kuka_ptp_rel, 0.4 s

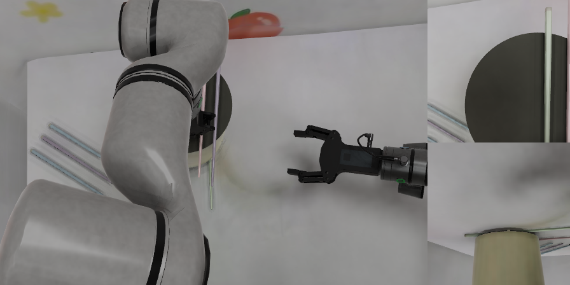R joints -1 103 -87 -63 -73 -77 -110, 310 -149 124, 39 85 -36, -91 41 -3, 62. L joints -133 -96 59 -53 156 65 179, 367 36 221, 0 0 -100, -26 -97 0, 13. Camera 183 34 902, 22 -5 -97, -22 -98 0

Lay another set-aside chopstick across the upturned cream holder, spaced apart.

L: PTP_REL {A1 -1.23, A2 10.19, A3 4.72, A4 -17.27, A5 -0.93, A6 -6.56, A7 0.26}
L: GRIP(14.2)
